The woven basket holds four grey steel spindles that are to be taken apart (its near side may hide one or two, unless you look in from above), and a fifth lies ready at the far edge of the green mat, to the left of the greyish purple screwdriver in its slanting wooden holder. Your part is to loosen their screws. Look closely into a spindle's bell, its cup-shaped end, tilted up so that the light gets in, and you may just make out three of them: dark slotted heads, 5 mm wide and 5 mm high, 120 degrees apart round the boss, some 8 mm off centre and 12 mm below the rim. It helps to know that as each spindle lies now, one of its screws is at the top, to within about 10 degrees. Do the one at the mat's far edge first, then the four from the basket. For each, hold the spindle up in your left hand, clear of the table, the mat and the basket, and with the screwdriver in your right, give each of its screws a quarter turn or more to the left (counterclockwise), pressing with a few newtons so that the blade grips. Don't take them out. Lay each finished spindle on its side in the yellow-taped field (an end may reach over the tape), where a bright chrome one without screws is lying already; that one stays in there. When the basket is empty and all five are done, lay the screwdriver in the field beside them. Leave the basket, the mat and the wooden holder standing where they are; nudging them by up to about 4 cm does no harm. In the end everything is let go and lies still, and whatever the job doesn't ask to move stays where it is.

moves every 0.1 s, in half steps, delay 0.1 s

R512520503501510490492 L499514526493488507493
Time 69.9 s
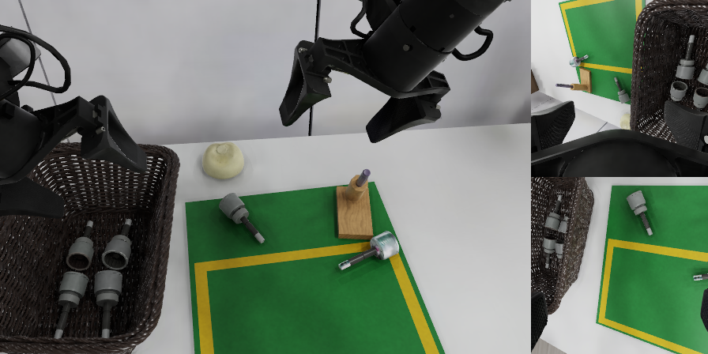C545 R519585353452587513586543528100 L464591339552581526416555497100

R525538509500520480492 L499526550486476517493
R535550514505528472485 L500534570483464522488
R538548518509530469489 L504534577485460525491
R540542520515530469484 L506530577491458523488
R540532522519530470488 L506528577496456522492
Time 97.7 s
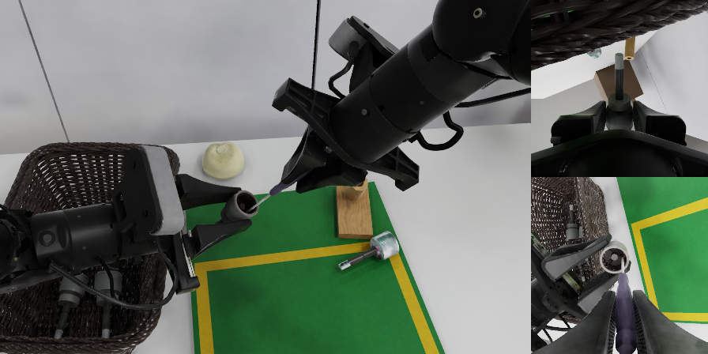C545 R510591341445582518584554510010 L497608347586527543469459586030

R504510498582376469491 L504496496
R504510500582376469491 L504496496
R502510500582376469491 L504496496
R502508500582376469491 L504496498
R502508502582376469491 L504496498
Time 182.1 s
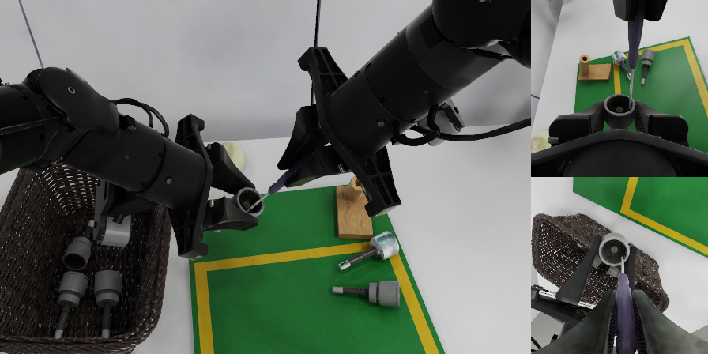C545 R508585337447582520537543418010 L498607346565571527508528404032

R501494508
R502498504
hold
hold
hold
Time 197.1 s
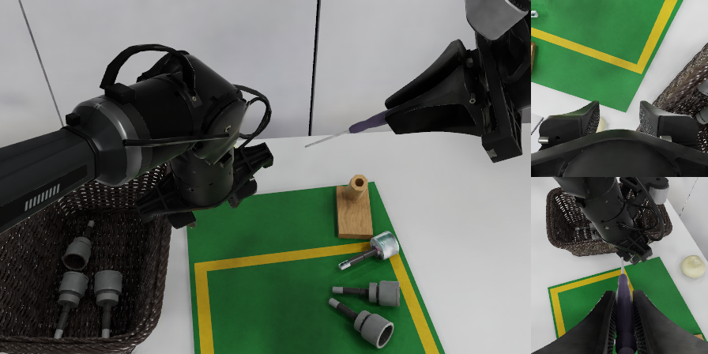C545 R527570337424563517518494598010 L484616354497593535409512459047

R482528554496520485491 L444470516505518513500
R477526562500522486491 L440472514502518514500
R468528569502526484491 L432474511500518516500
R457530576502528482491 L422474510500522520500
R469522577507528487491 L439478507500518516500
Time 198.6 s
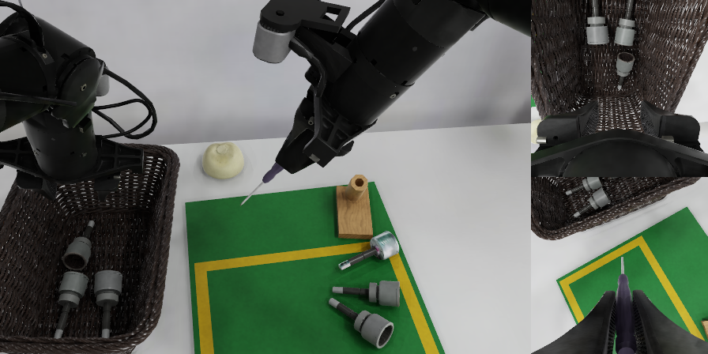C545 R507585342450586508533510594010 L448611355481594529402483490047

R464486574529520509491 L480484500499506506500
R464484574531518511491 L482484500500506504500
R462484574531518511491 L482486500500506504500
R462484572531518511491 L482486500500506504500
R468482571531516513491 L490486499
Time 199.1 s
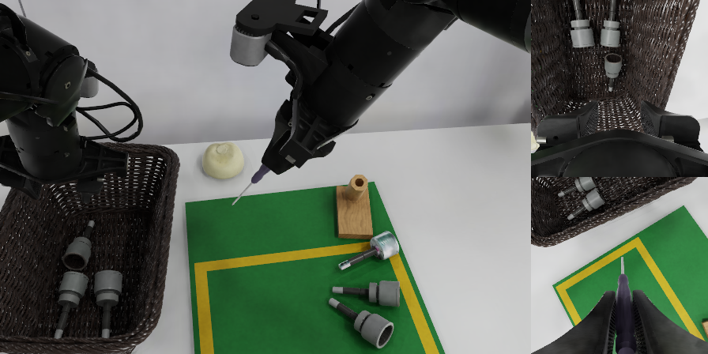C545 R504587343453588510536509593010 L445611355479594528402480494047

R472480569531514513491 L494486499
R474478570531514515491 L498486500
R474478570531514515491 L500486502
R474478568531512515491 L498486502
R477478564529512513491 L500486502
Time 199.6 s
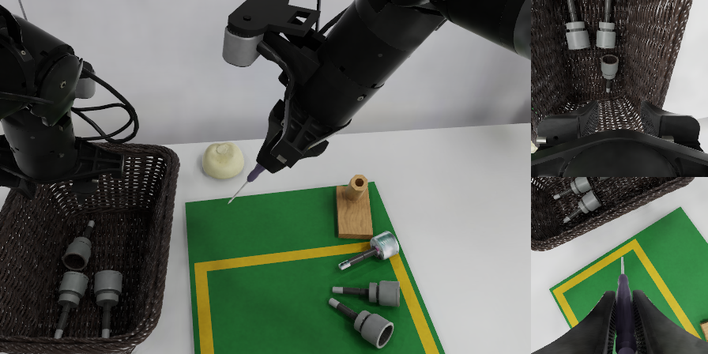C545 R503587344453587512538508592010 L444611355479594528402479495047

R480478556527512513491 L500488502
R483478548523510513491 L500490502
R485480541519508510491 L500494502
R489484531513506509491 L500496502
R491488523509506507491
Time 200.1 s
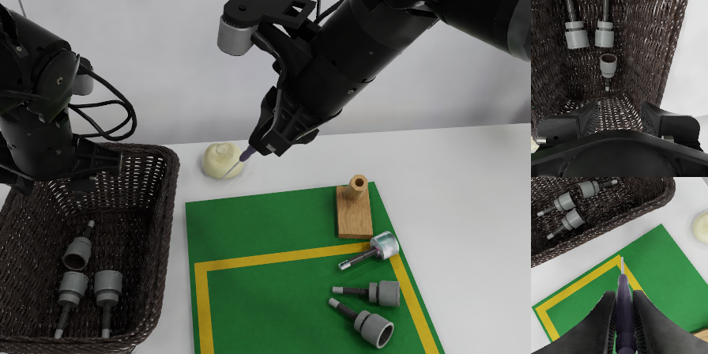C545 R501585349450584520540502592010 L444609355479594528402479495047

R494492515508504505491
R497494510504502502491
R500498504
hold
hold
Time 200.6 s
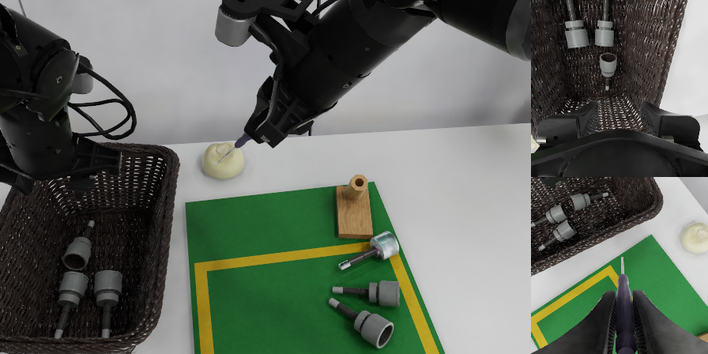C545 R500584352449583524542499591010 L444609355479593528402479495047

hold
L498514502499510510500
L494526503498518520500
L496556504490518521500
L502584502482514516500
L506598501479508512500
L506600499479504508500
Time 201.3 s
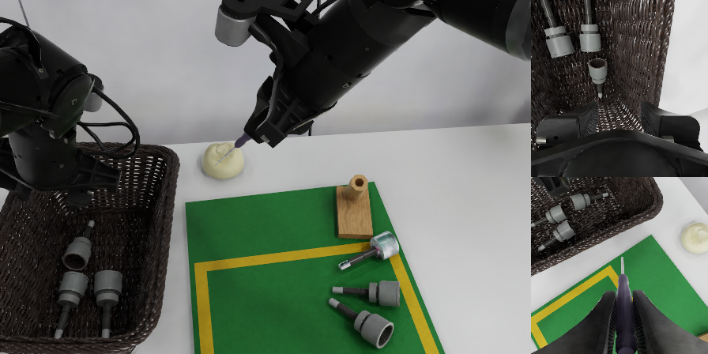C545 R500584352449583524542499591010 L441618355471593524405469504047

L506590497481502506500
L506578497483502506500
L507566495485502504500
L507556495490502503500
L505548494494502501500
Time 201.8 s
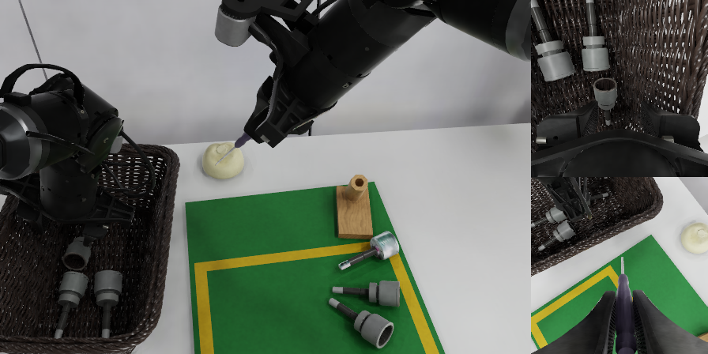C545 R500584352449583524542499591010 L441631356468593516406466508047

L507542495
L506536497
L507536495
L507538495
L505538494
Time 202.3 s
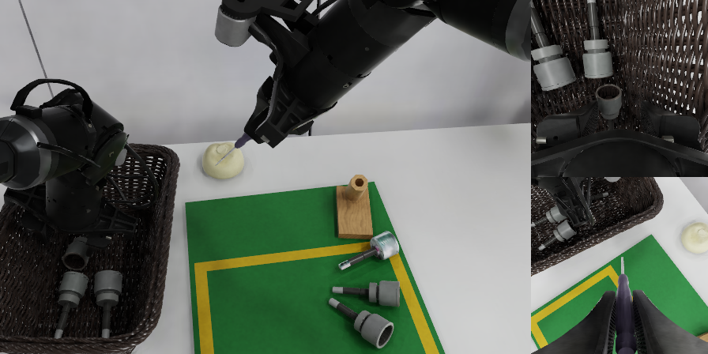C545 R500584351449583524541499591010 L441635356467593515406466508047

L505538494
L507534493
L505528492
L505524492
L507522493
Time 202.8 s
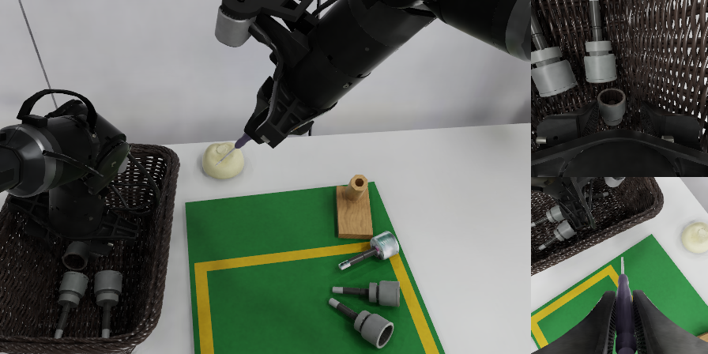C545 R500584351449583524541499591010 L441638356467593515406466508047

L507520493
L505520492
L505518494
L504510496
L502504498
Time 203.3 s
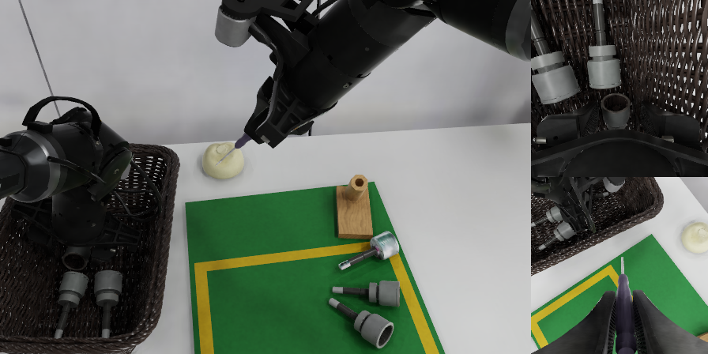C545 R500584351449583524541499591010 L442640355467593514406466509047

hold
hold
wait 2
L500498500498500500460
L500498500498500500460
L500498502500500500468
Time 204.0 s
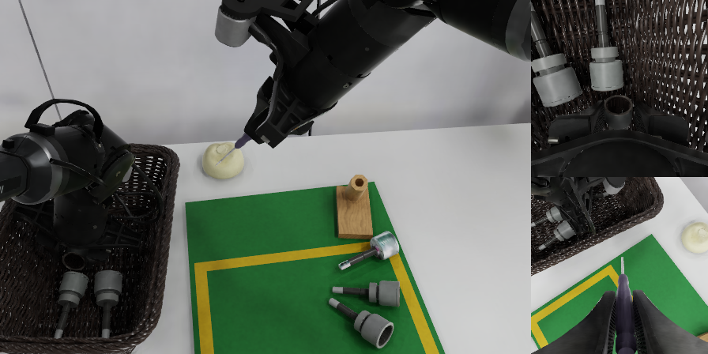C545 R500584351449583524541499591010 L442640355467593514406466509030

L500498502500500500471
L500500502500500500471
L500500502500500500471
L500474502
L500450500
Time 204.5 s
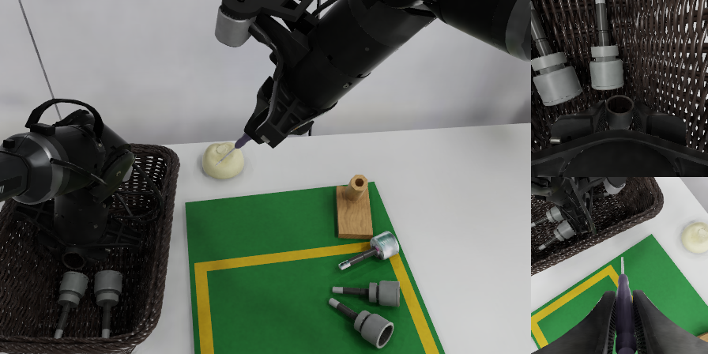C545 R500584351449583524541499591010 L442640355467593514406466509030

R504496498494510503491 L500424500506500499490
R508494497489518507491 L502404500513498495490
R511492495485524508491 L504400502517498494490
R511490493483526510491 L504402496519496490490
R515488490483526512491 L507406491519496488490
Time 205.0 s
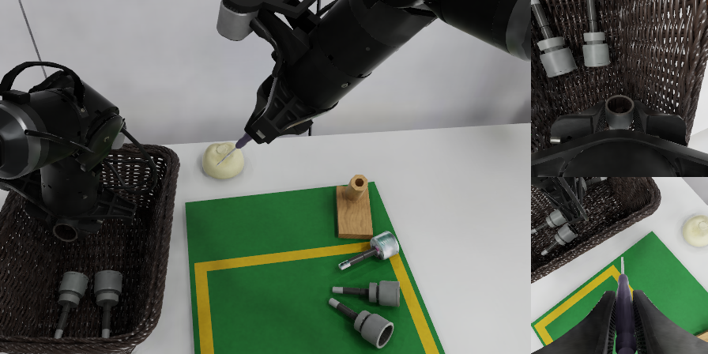C545 R501584352449583524550506586010 L442625357469593522406467507030

R515486488481526512491 L509406489520494486490
R518486486478530514491 L522422486519484476490
R518484484474536515491 L536440482516476468490
R518484484472538515491 L549466479510470461490
R518484484472540517491 L554482482507466458490
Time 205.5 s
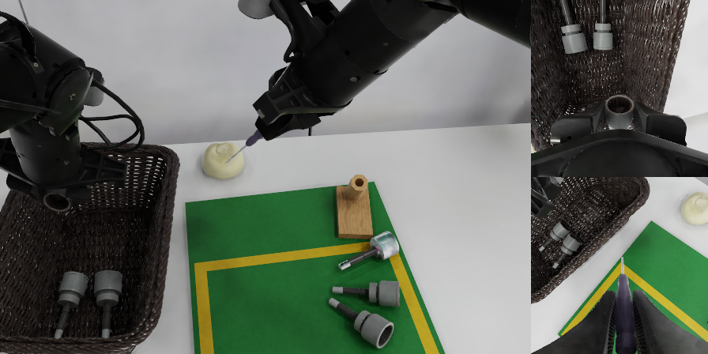C545 R504582350448582523568524569010 L447611353482594528402483492030

R518484482472540517491 L560490482503466456490
R520484482472540517491 L562490485503466456490
R520484484472540517491 L562486485501466458490
R518484482472540517491 L564484485501466458490
R518484482470538517491 L564482487499466458490
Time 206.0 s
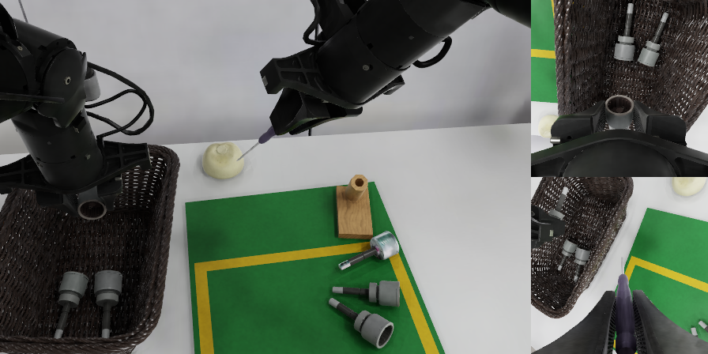C545 R507580348447581523580540544010 L457611350498597524404505471030

R518484482470538517491 L566478487499466458490
R518486482470538517491 L566478487497466457490
R518486480470538515491 L566476489495466457490
R516486480470538515491 L566478489495466457490
R516486480470538517491 L565478491493466457490
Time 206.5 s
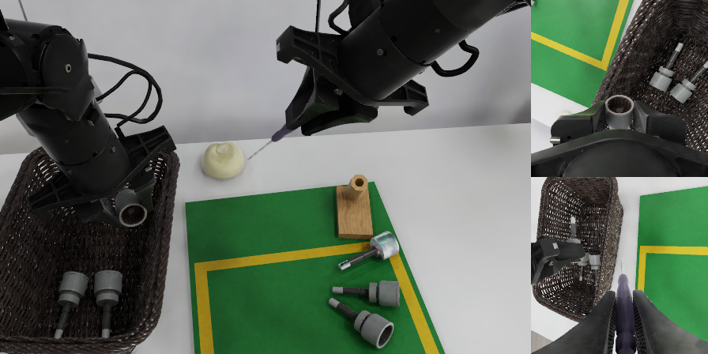C545 R511578346445581522584553513010 L468610347517596521418526449030

R516486480470540517491 L565476491493466457490
R516486480470540517491 L563478491491466457490
R516486480470538517491 L561480491488466458490
R516488480470538517491 L559480492488466460490
R516488480470538515491 L557480494488464460490
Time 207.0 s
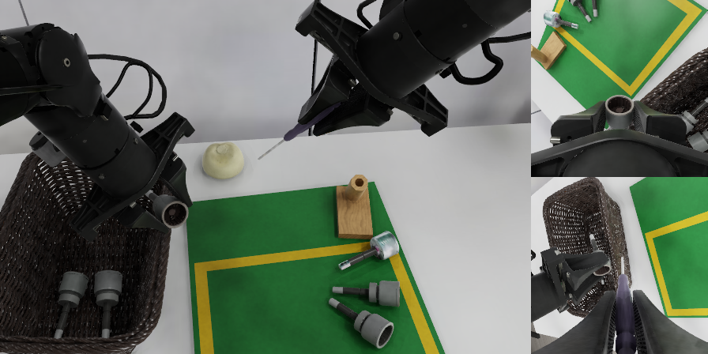C545 R513576343443579522577561480010 L480609346537591520441539430030

R517488478470538515491 L555480494486464460490
R517488478470538515491 L553482496484464460490
R515488477470538517491 L551480497484464462490
R515488477470538517491 L546482501484464464490
R515488477470536517491 L544484501484464464490
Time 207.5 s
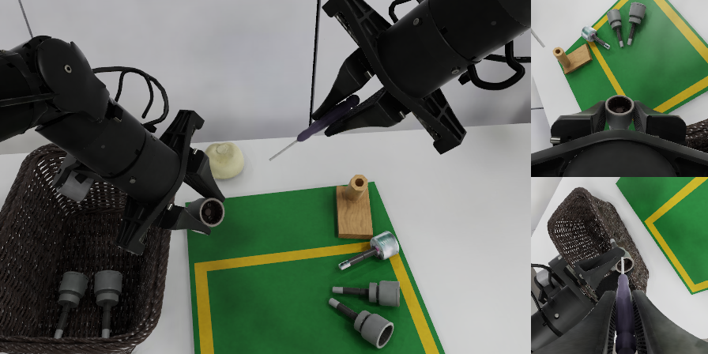C545 R516574341442578522561560449010 L489608345552583521469541414030

R513490477468536515491 L540488502482462466490
R510492479468534515491 L536490504481464468490
R508496483477526510491 L526490505486474476490
R502502486483518504491 L520492504490480481490
R497508488486512498491 L514496504492482485490
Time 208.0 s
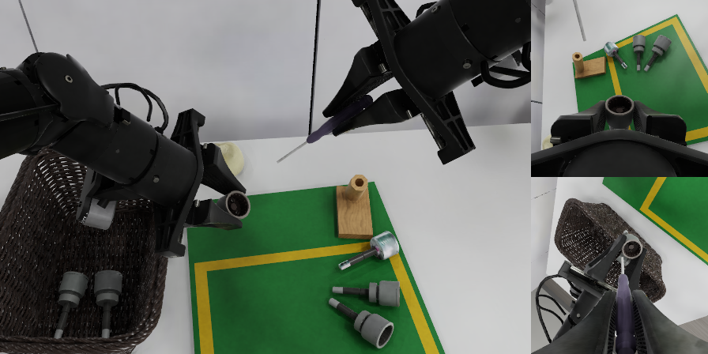C545 R518572338441578521543553427010 L495606345562575524495535406030

R495512489486512496491 L514500504490482485490
R493516489489510493491 L514500504490482485490
R491518493489510493491 L514500502489482487490
R494514497493506493491 L510500501493486489490
R496510498494504495491 L506500501495492493490
